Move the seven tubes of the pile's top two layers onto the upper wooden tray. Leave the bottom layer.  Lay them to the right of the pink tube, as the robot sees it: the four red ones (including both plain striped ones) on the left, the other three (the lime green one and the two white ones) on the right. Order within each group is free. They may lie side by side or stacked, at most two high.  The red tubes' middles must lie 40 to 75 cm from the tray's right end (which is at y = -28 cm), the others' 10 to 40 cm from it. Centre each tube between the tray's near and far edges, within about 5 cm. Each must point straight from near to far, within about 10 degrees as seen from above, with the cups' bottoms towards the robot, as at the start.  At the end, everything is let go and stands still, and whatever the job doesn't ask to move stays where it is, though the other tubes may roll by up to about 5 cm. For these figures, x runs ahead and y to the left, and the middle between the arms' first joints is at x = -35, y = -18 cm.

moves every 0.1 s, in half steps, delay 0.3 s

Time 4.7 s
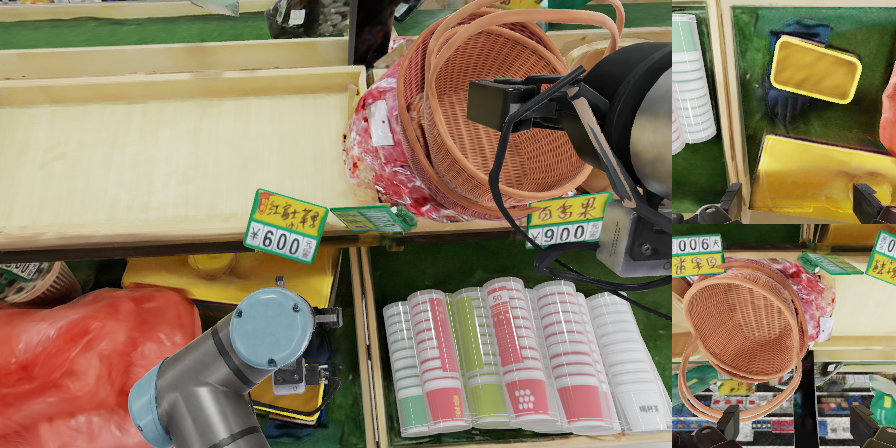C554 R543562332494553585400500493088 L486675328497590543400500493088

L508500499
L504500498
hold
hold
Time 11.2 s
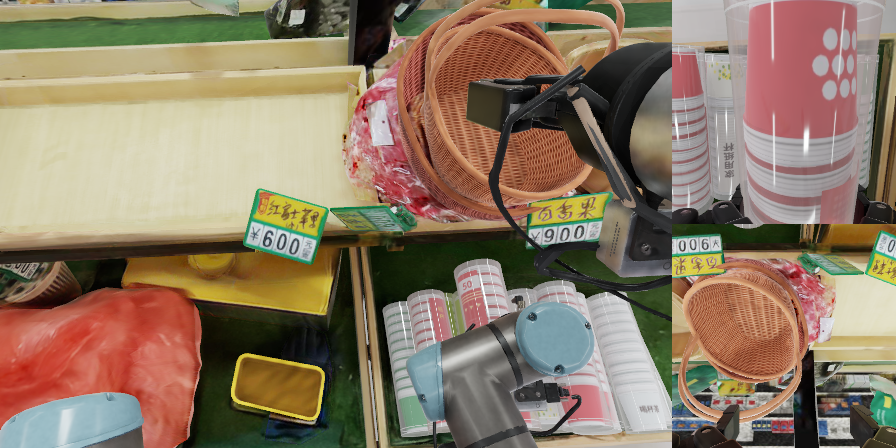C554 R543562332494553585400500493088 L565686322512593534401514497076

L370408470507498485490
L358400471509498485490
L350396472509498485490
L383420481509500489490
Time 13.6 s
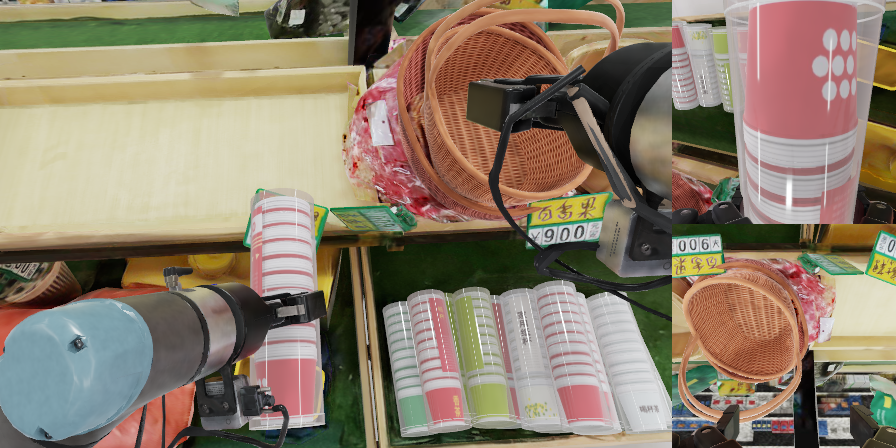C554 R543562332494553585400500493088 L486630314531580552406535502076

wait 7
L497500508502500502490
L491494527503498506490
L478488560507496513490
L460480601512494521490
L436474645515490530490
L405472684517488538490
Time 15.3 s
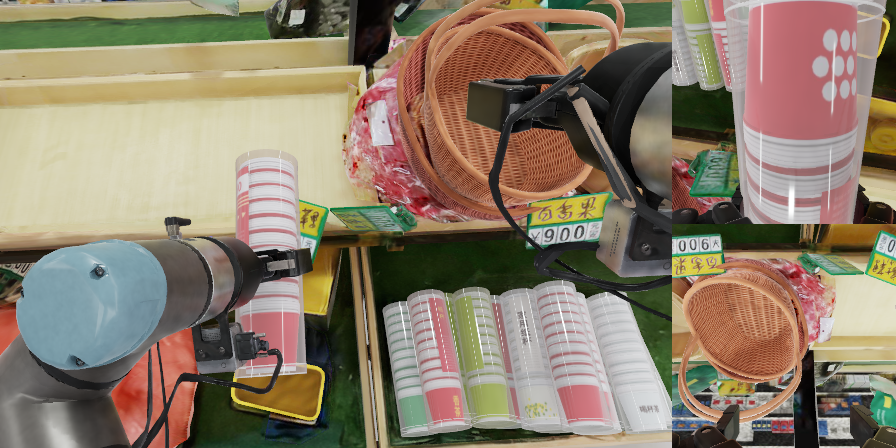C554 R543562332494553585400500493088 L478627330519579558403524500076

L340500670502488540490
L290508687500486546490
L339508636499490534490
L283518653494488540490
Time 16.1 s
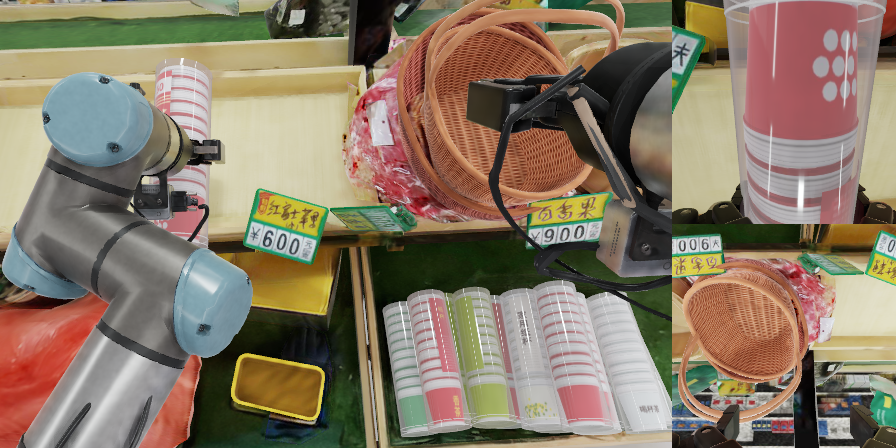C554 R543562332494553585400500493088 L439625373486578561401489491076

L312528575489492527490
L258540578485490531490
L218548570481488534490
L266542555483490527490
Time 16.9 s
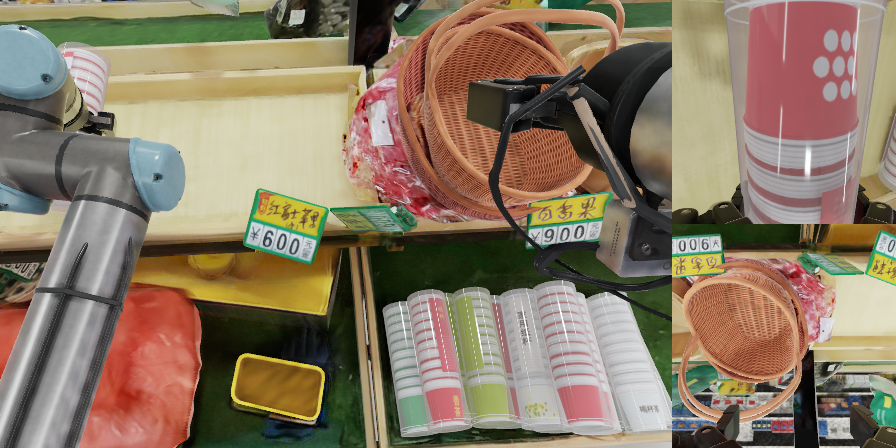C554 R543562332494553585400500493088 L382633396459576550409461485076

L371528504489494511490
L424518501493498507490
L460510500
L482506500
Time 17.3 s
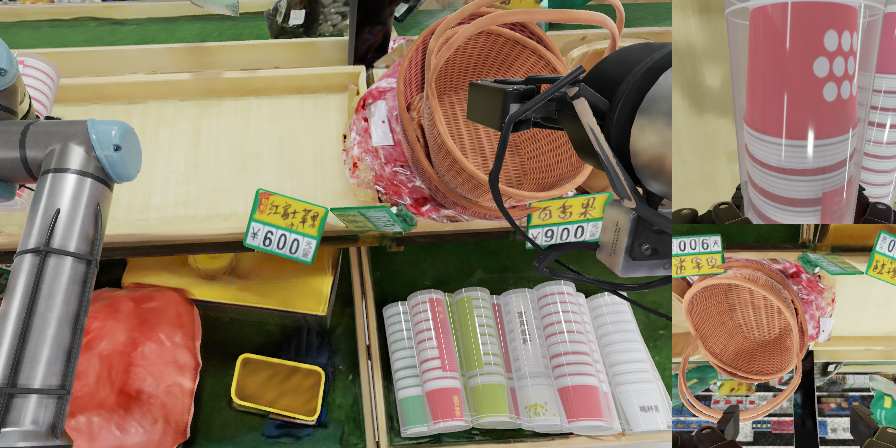C554 R543562332494553585400500493088 L358638398452576543413453485076

L492504501
L496504502
hold
hold
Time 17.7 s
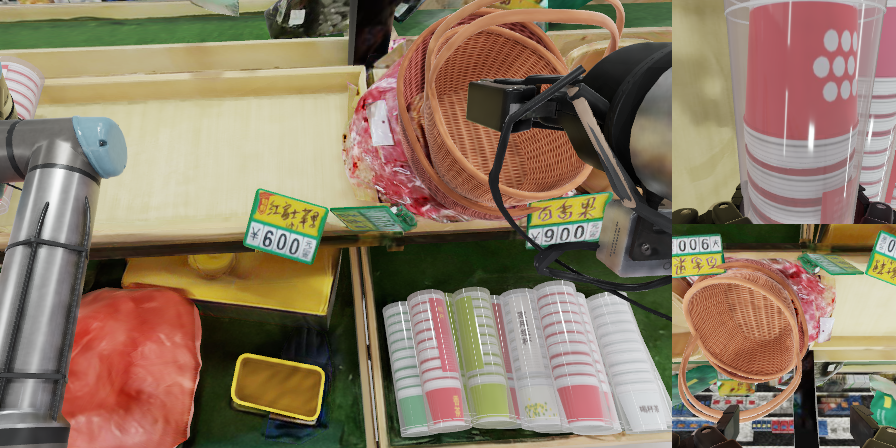C554 R543562332494553585400500493088 L351639397450576541414451486076

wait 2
L494512501
L488520501
L482530502
L478536502
L474538504
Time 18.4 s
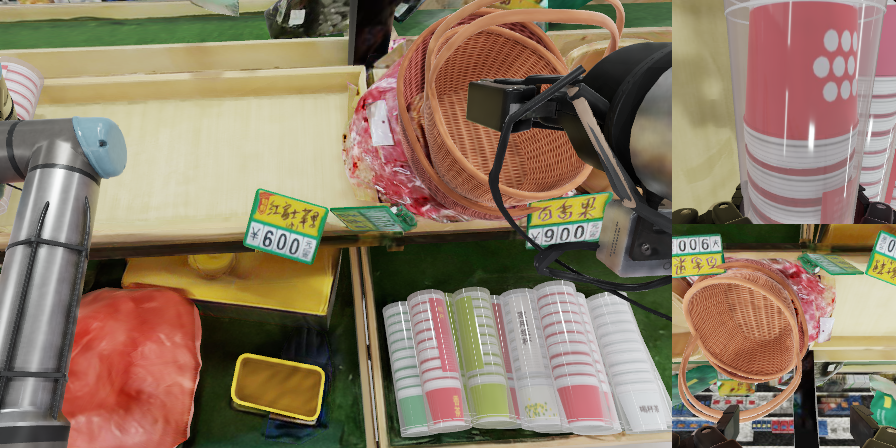C554 R543562332494553585400500493088 L350640398449576541414450486076

L474538502
L474538504
L474538504
L474540504
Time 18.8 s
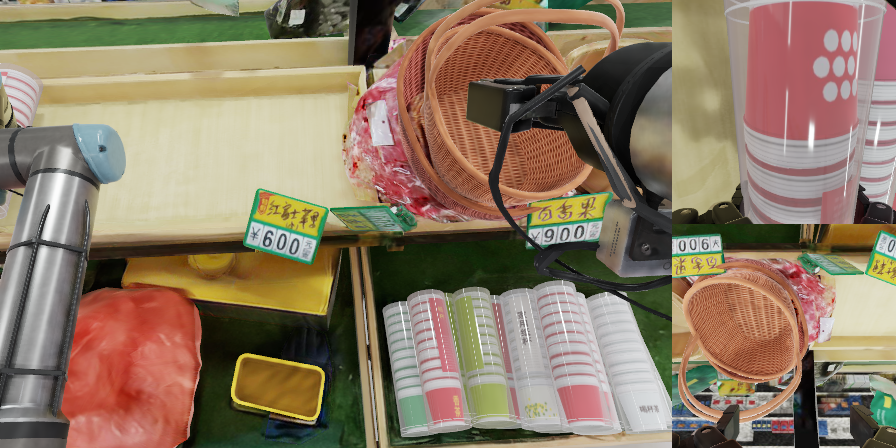C554 R543562332494553585400500493088 L348644398449576541414451486076

L480530502
L486520501
L492512499500500500514
L498506500500500500512
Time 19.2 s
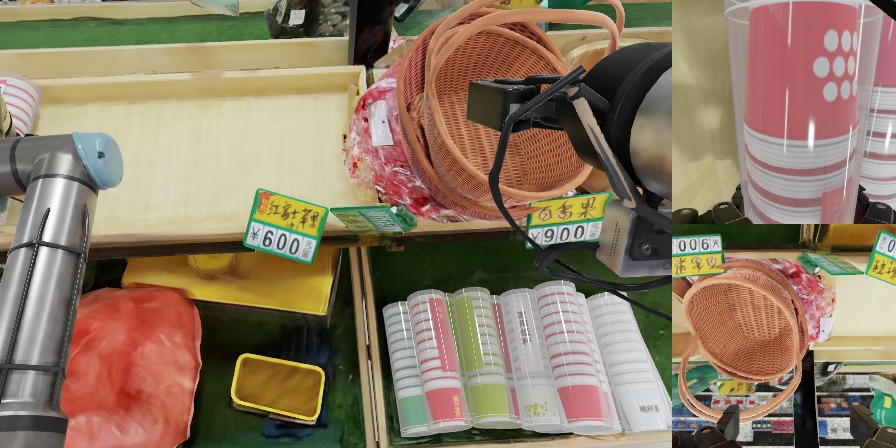C554 R543562332494553585400500493088 L344649398449576541414451486076

L500504500500500500512
L500504500500500500512
L502504500500500500509
hold
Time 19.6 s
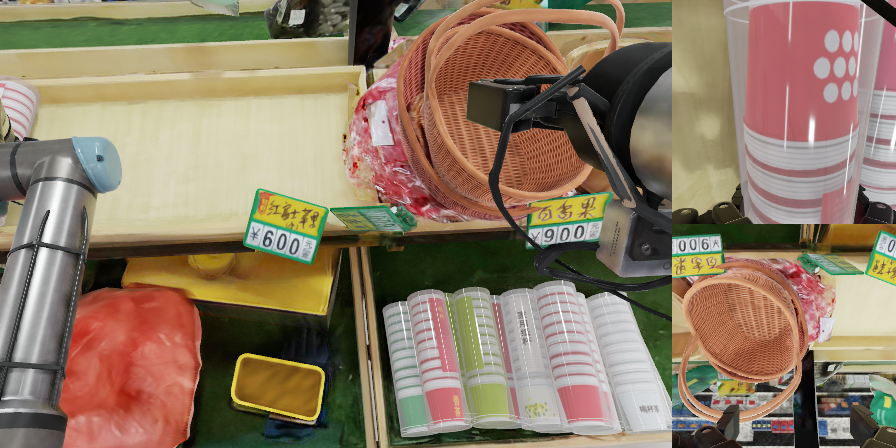C554 R543562332494553585400500493088 L343650399449576542414450486078

hold
hold
hold
hold
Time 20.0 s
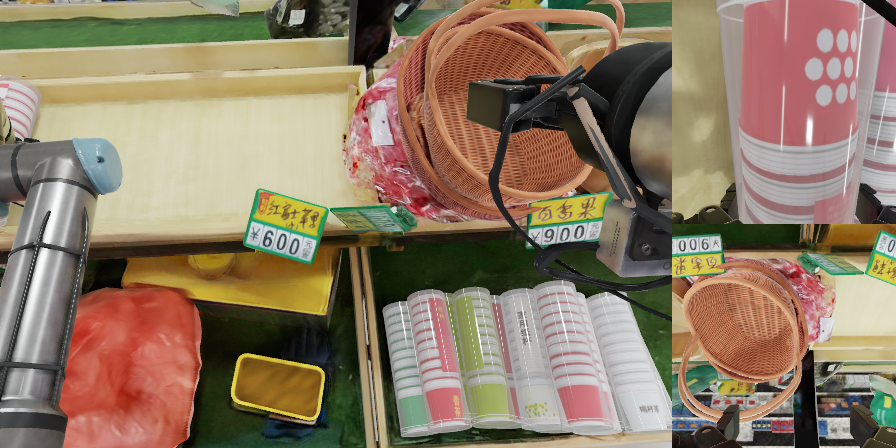C554 R543562332494553585400500493088 L343651399449576542414450485088

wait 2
L512480497
L523464494
L537434489
L550412485500500498500
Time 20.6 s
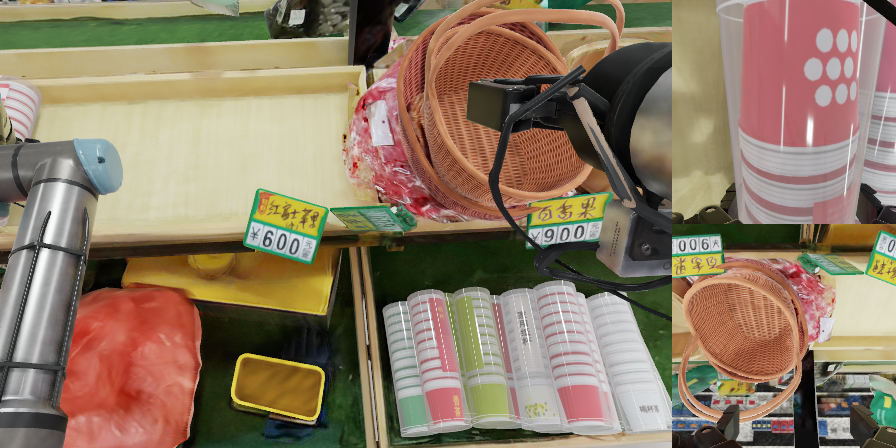C554 R543562332494553585400500493088 L343651399449576541414450486088

L567398468501502488500
L583390451502504478500
L594390434503506466500
L602392421504508458500
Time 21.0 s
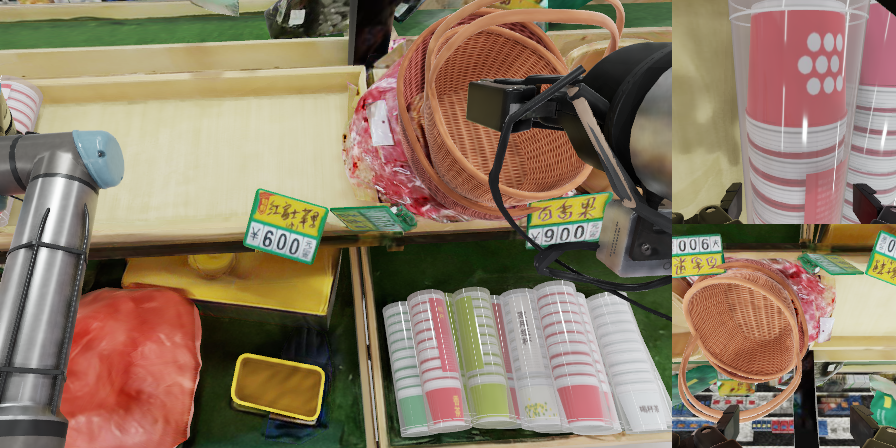C554 R543562332494553585400500493088 L347645397450576541414451486088

L600402417504508456500
L596410415504508456500
L570434434503506466500
L546454454502504476500
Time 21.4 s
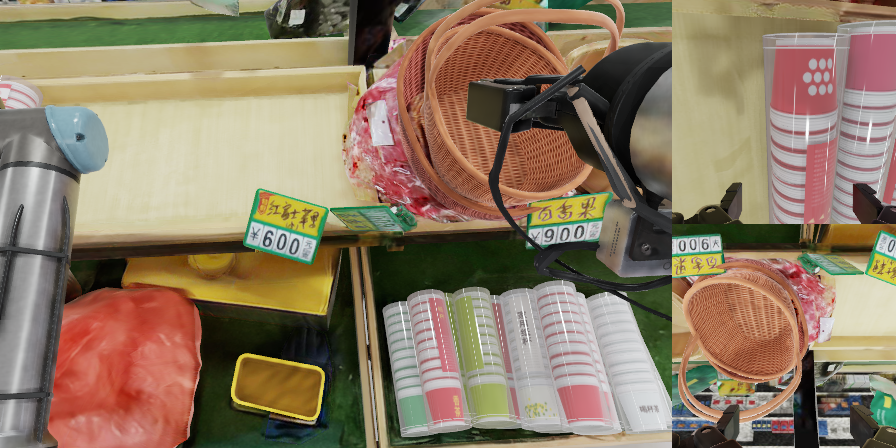C554 R543562332494553585400500493088 L360631390462582543408464488088

L525474474501502486500
L511486487501500494500
L505492494
L500494496
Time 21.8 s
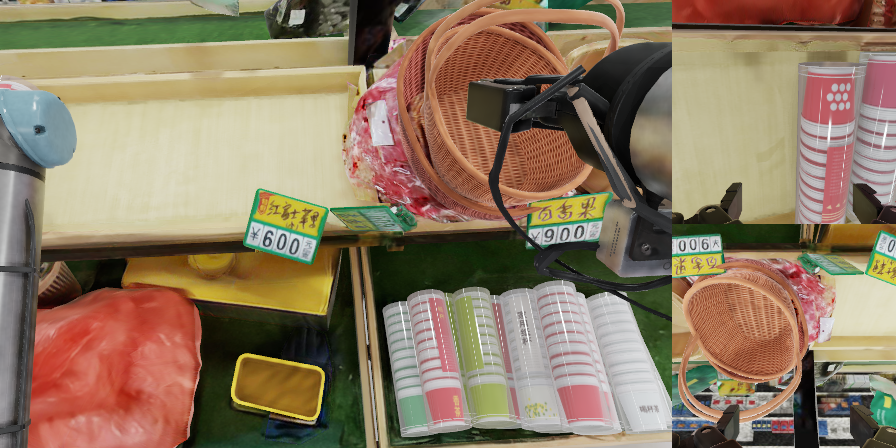C554 R543562332494553585400500493088 L368624383474586545404476490088

L500496498
L500496498
L500496500
hold
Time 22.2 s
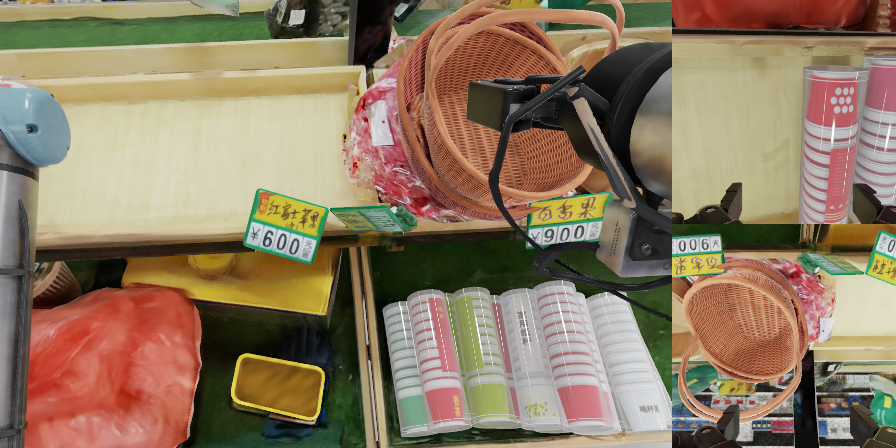C554 R543562332494553585400500493088 L369623382475586545403477490088

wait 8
L510502499500500498500
L540504498502502496500
L587510492505502494500
L644516481507504491500
L698526466509504487500
L744538446510504483500
L699534450507504485500
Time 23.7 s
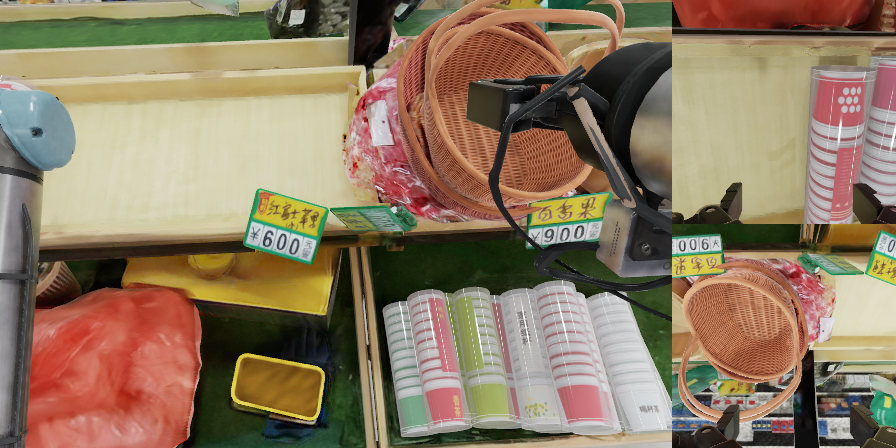C554 R543562332494553585400500493088 L373623381476586546403479490088

L719548430508504483500
L736562405510504479500
L688554419508504483500
L707572393508504479500
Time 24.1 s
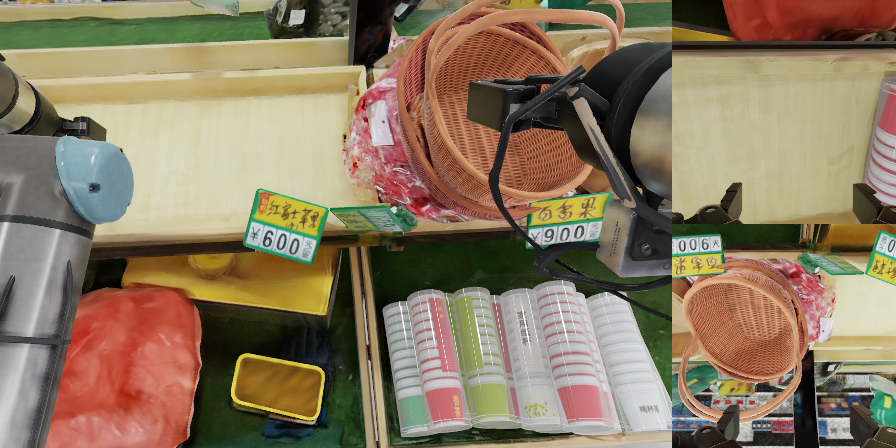C554 R543562332494553585400500493088 L401627376483585549401486491088

L713590369506506476500
L669576391506506480500
L675596368504506476500
L671614351504506474500
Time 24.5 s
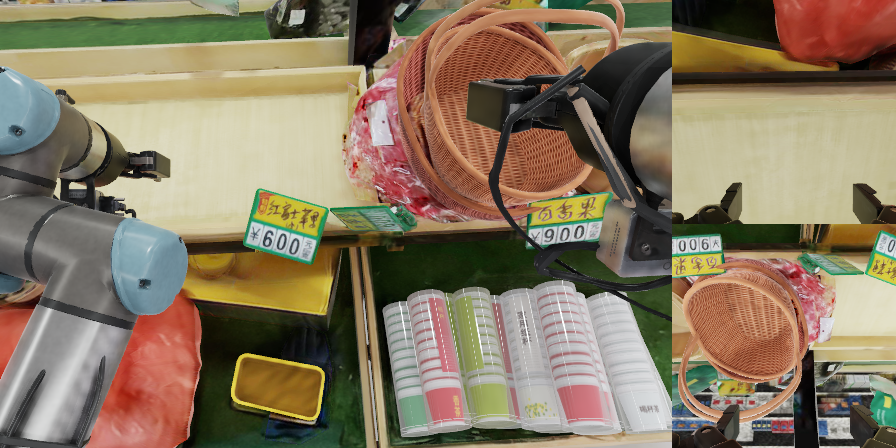C554 R543562332494553585400500493088 L427634365491585553400494492088

L632594380504504480500
L629612365502506478500
L620624358500506476500
L614638352500506474500
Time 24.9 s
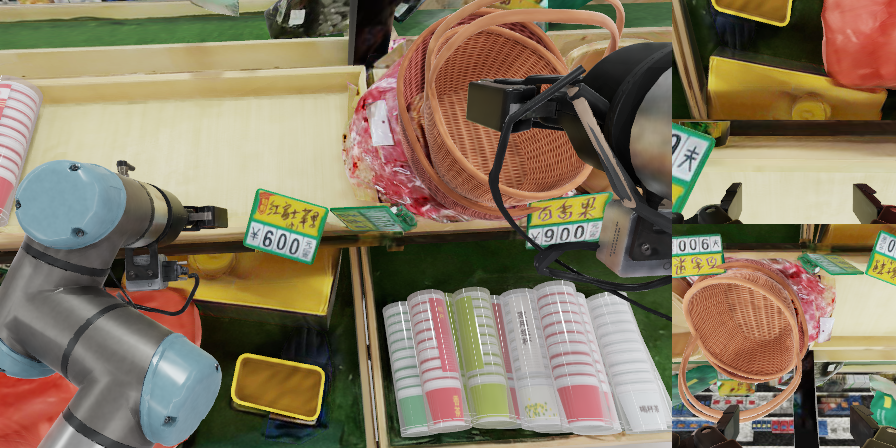C554 R543562332494553585400500493088 L448646348501584555400504495088

L604642353498506474500
L587636367498506476500
L566618392498506480500
L545590422497504486500
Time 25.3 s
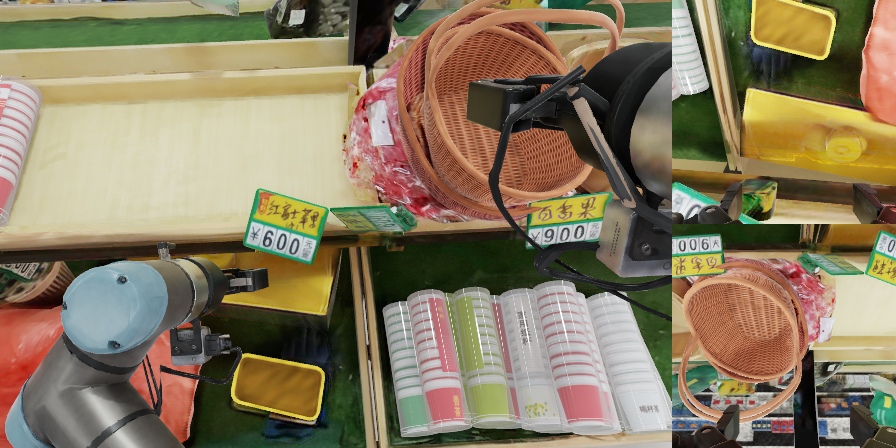C554 R543562332494553585400500493088 L462660332510583555401514497088

L527560450499502490500
L515536471
L507518485
L503510492
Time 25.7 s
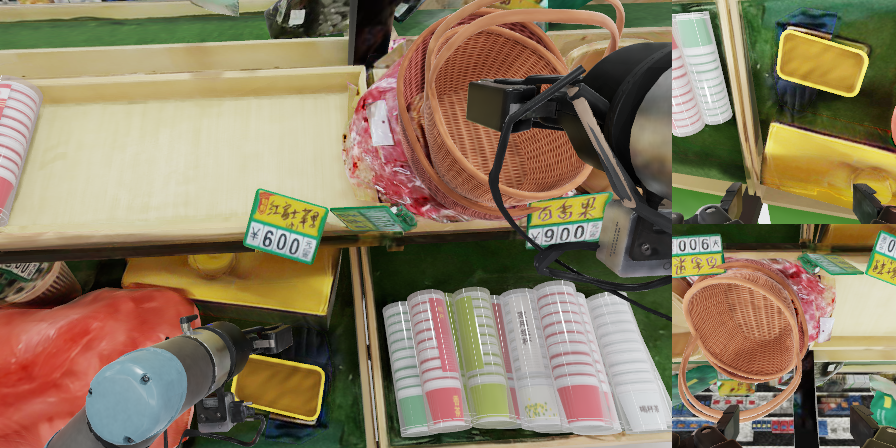C554 R543562332494553585400500493088 L470672320518582554402522499088

L502506496
hold
hold
hold
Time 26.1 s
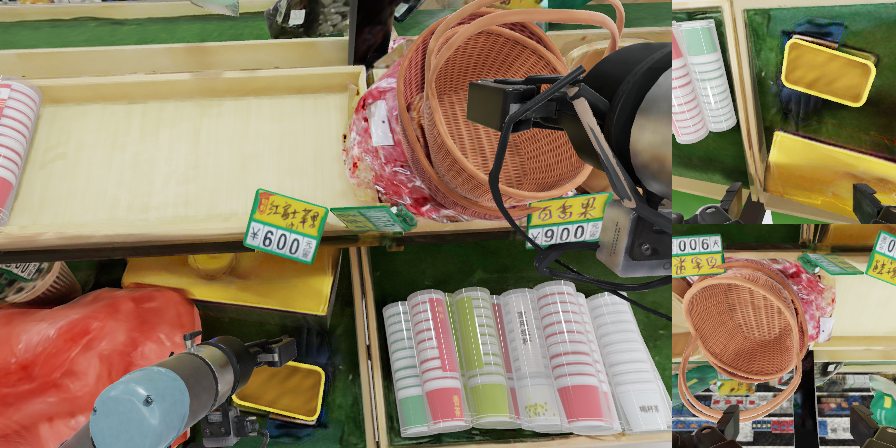C554 R543562332494553585400500493088 L471675318519582554403524499088

hold
L504498502
L521488508498502502500
L548472519
L583454532494502503500
L620442543491502505500
L662434555489504507500
L701432563489504509500
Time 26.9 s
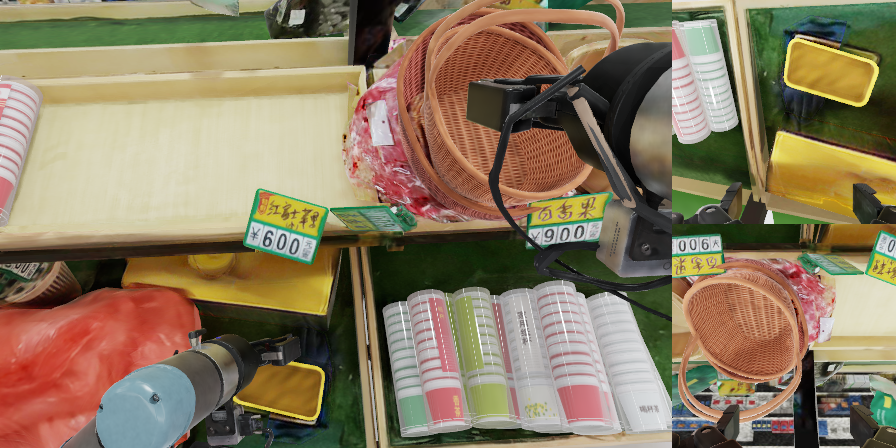C554 R543562332494553585400500493088 L473674319519582554403523499088

L738440570489504511500
L694456554491504509500
L718470556491504509500
L744488555489504511500
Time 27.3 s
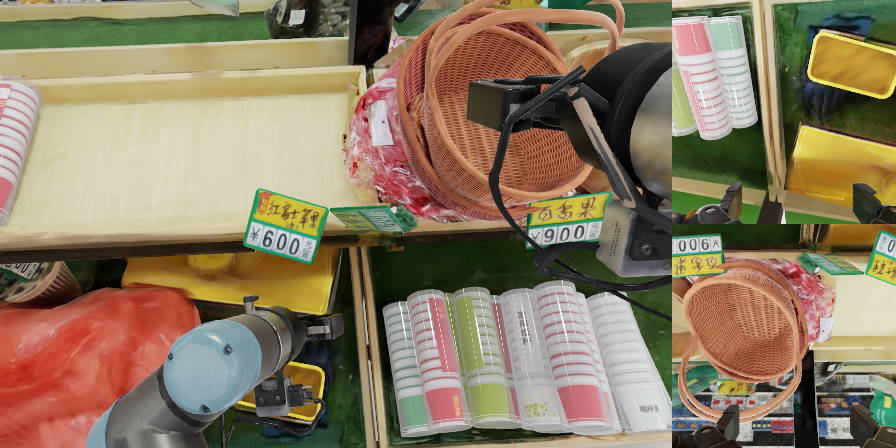C554 R543562332494553585400500493088 L494665326518585549402520500088

L699496543491502509500
L733512542491502511500
L760536536491504511500
L712534528493502509500
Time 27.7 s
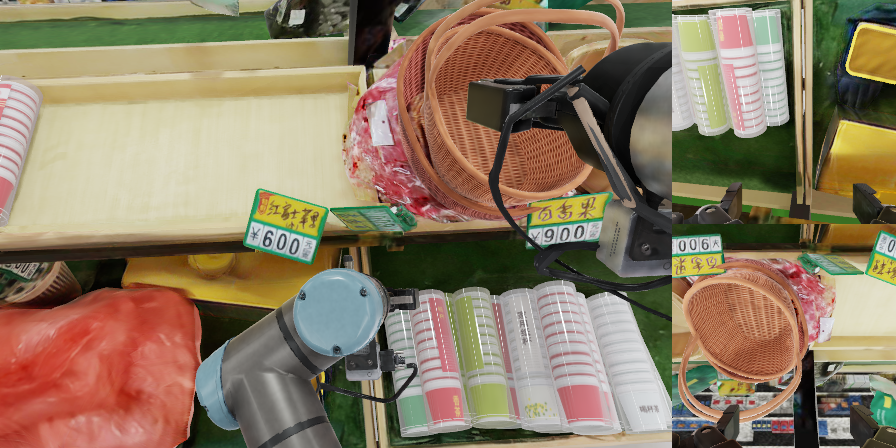C554 R543562332494553585400500493088 L518662332515587546401517501088

L741558522493504511500
L756582514493504511500
L706572507493502509500
L723594499493502511500
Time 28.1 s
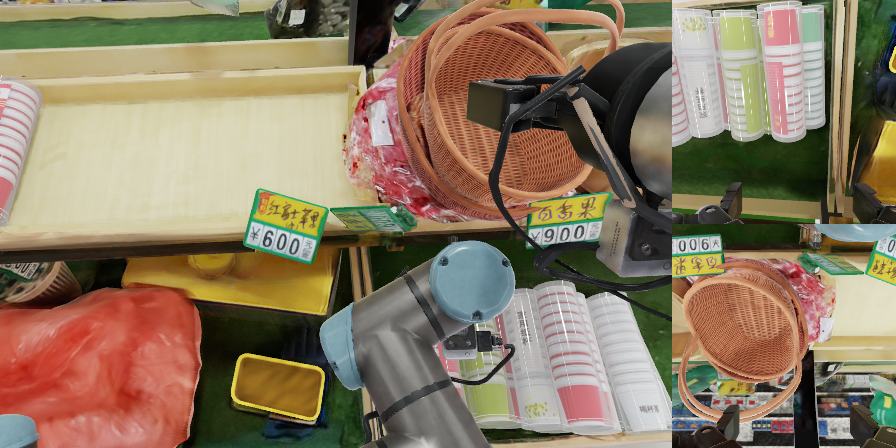C554 R543562332494553585400500493088 L546664336512590543401512501088

L728614489493502511500
L680596491495502510500
L684614483495502510500
L679624477495502510500
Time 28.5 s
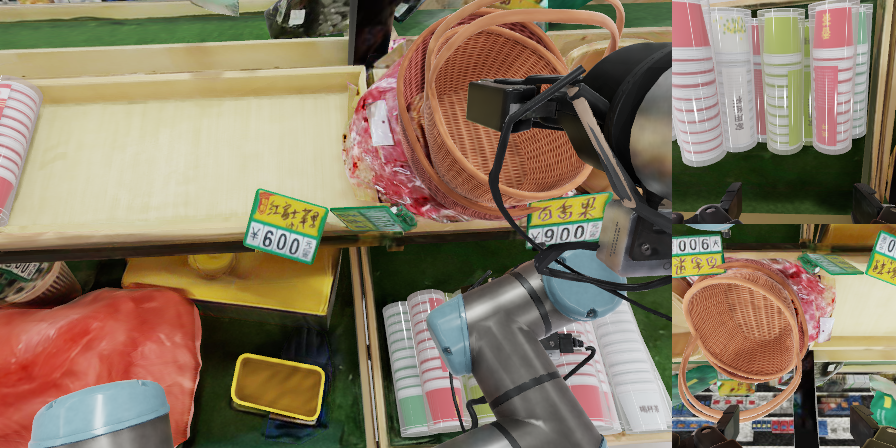C554 R543562332494553585400500493088 L576675338508591540400508502088

L676634470495502510500
L662634467495502510500
L634620468497502510500
L597594473497502508500
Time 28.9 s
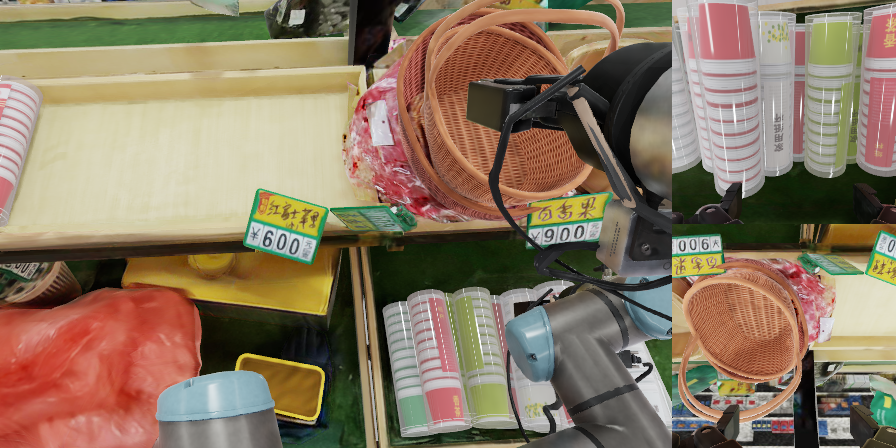C554 R543562332494553585400500493088 L596686336505592538400504503088

L562562482
L535538489
L518520496
L508512499
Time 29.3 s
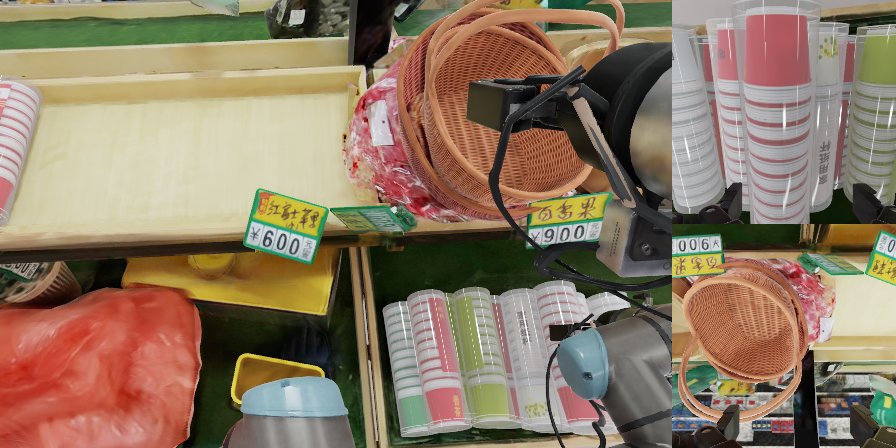C554 R543562332494553585400500493088 L613700332502593537400501504088

L504506500
L502504500
hold
hold
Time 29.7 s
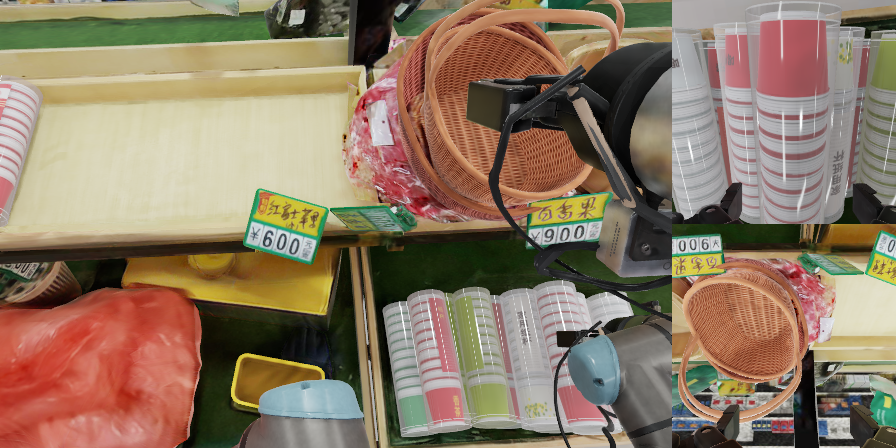C554 R543562332494553585400500493088 L616704331501593536400500504088

L500514500
L500526502498500500500
L500538502
L498546502496498500500
L498550504
L497552506494496499500
L497540506
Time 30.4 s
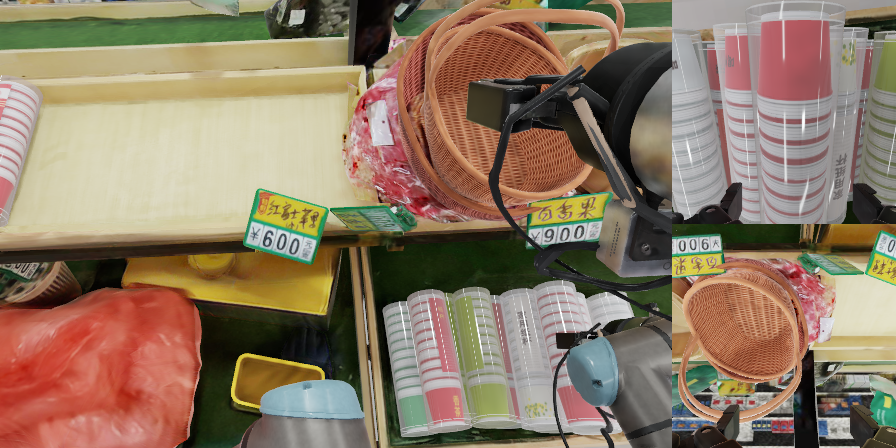C554 R543562332494553585400500493088 L616706331501593536400500504088

L497542506
L498542504
L498546504
L498548504
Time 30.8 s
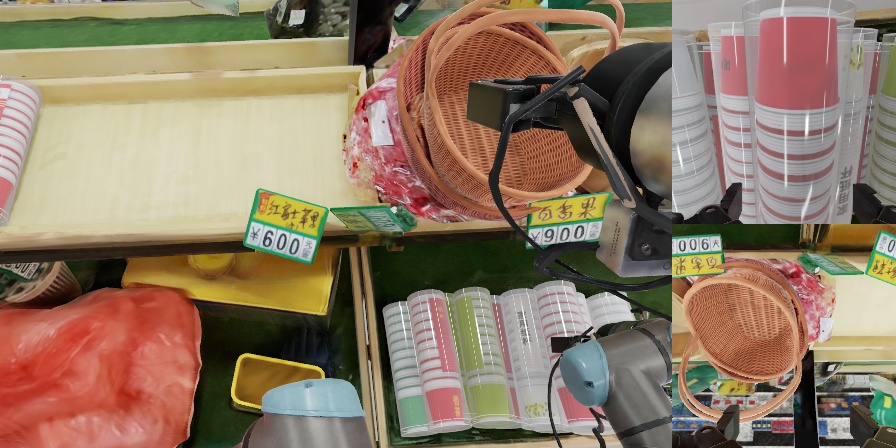C554 R543562332494553585400500493088 L616711331501594534400500503088

L498542504
L498542504
L498544504
L498538504
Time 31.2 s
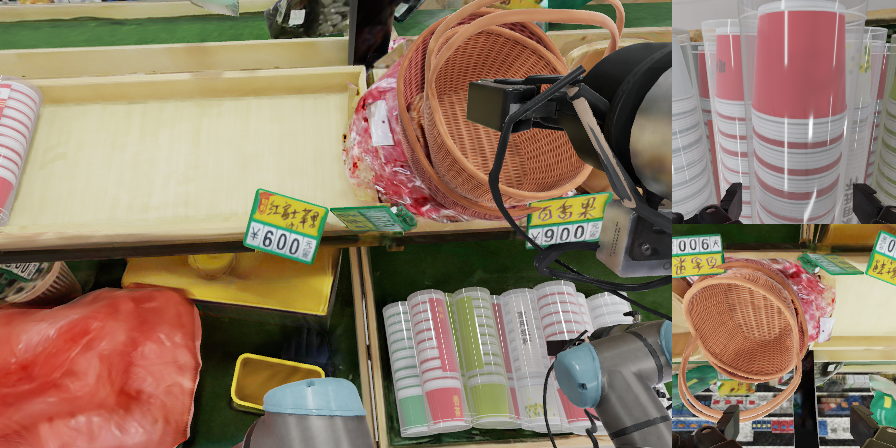C554 R543562332494553585400500493088 L616716331501594534400500503088

L498530504
L498520504
L498510504500500502460
L498504502500500502460
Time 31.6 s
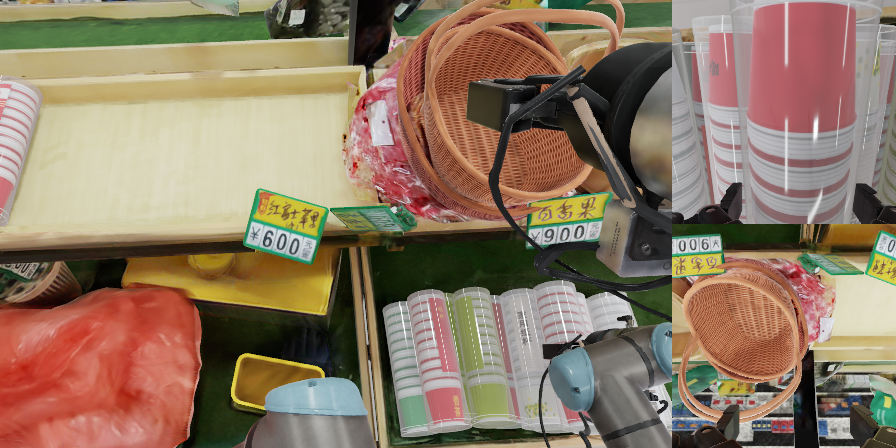C554 R543562332494553585400500493088 L616721331501594534400500502088

L498482502500500500460
L498460502
L484434495500500496460
L471408485501498492460
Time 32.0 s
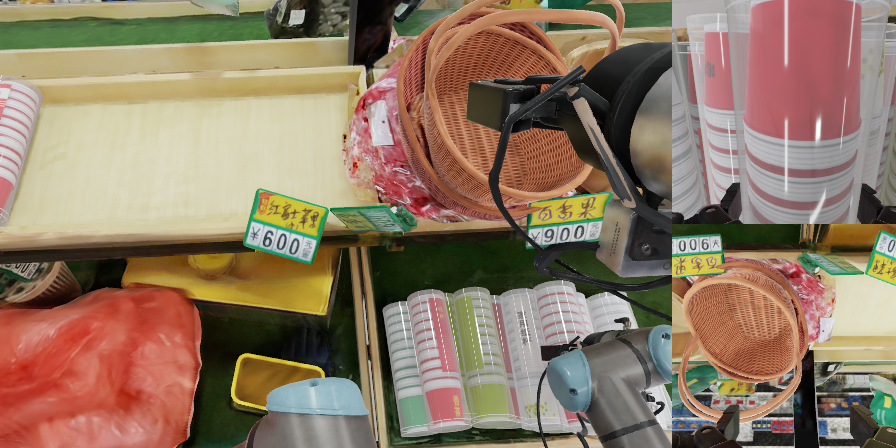C554 R543562332494553585400500493088 L616722332501594533400500502078

L440390472499498484460
L411386460500496480460
L386384453500496474490
L368384450501496472490
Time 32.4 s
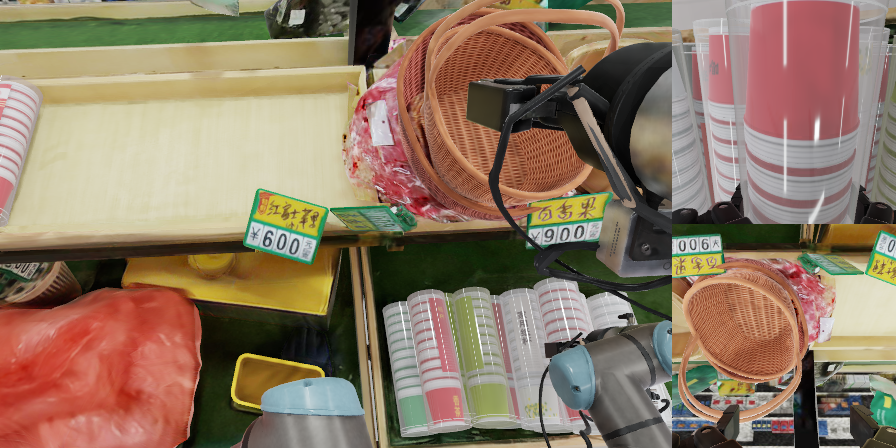C554 R543562332494553585400500493088 L615717331502594534400501502077

L393412460500496478490
L387414463502496478490
L381414465502496478490
L369408466502496478490
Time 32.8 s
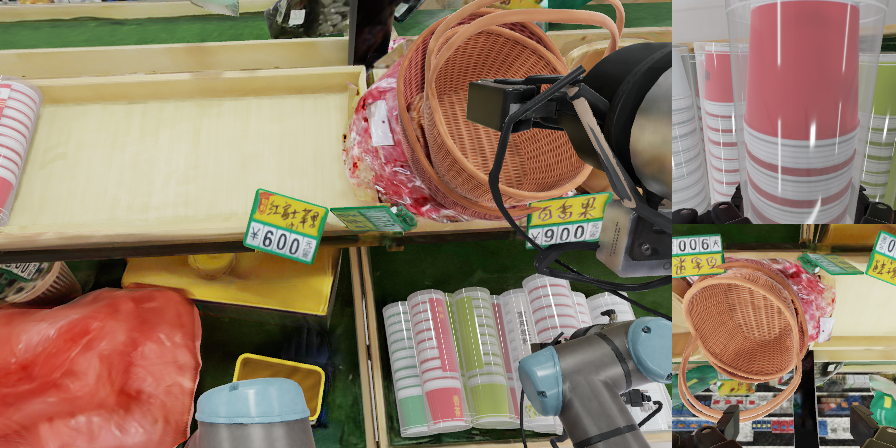C554 R543562332494553585400500493088 L603703326510594534401510501077

L357400465502496476490
L386422473502498482490
L382420475502498482490
L376418476504498482490
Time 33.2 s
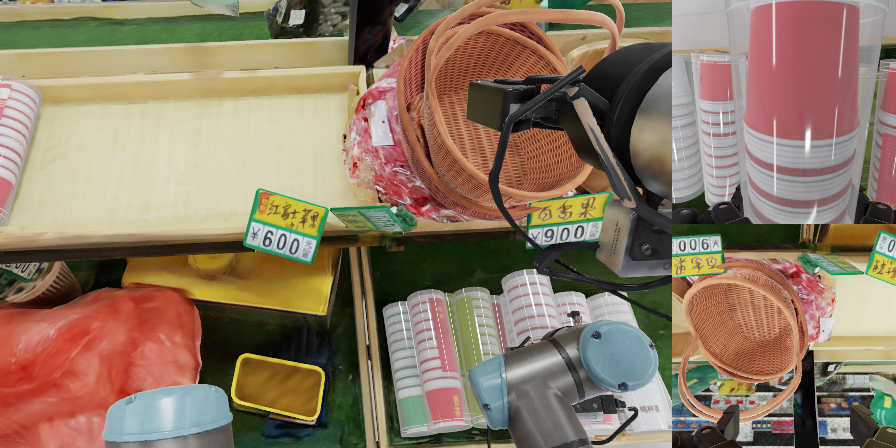C554 R543562332494553585400500493088 L589693321517592534402519499077

L364408477504498482490
L352400476504498482490
L383422483503498486490
L379420483503498486490
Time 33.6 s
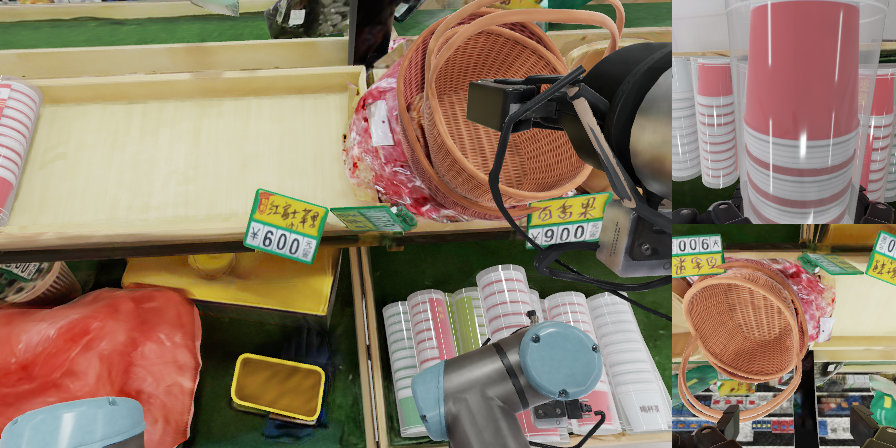C554 R543562332494553585400500493088 L574683318524590535403526499077

L375418484503498486490
L361410485503498486490
L349404484505498486490
L381424489503498488490
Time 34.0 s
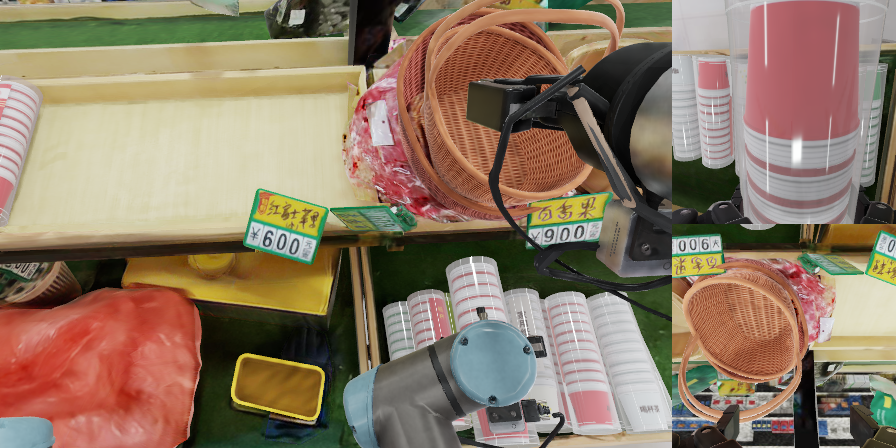C554 R543562332494553585400500493088 L559672315529588537405532498077

L377422488505498488490
L372420490505500488490
L360412491505500488490
L348404492505500488490
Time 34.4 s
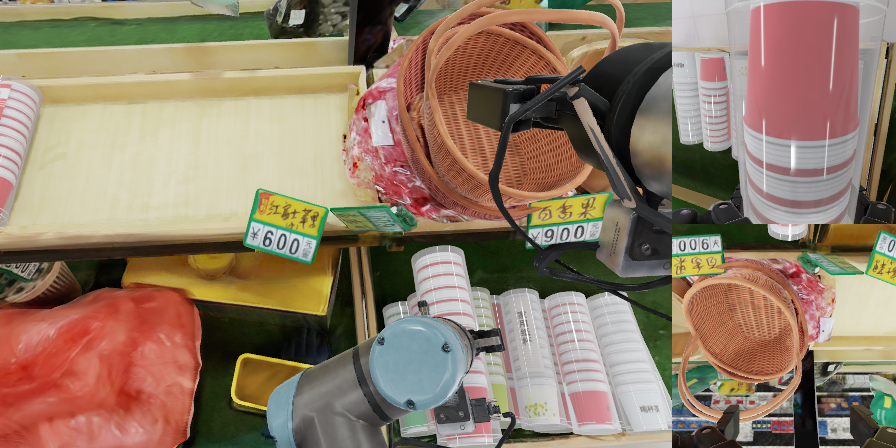C554 R543562332494553585400500493088 L541661313534586539408538498077

L380424493503500492490
L378422495505500492490
L374420494505500492490
L360410495505500490490
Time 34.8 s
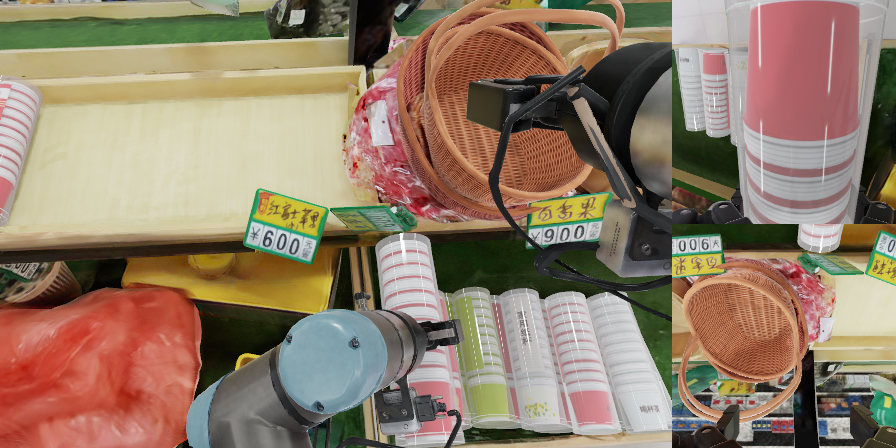C554 R543562332494553585400500493088 L527652312538583540409542499077

L350402496505500490490
L380422497505500492490
L378420499505500492490
L374418498507500493490
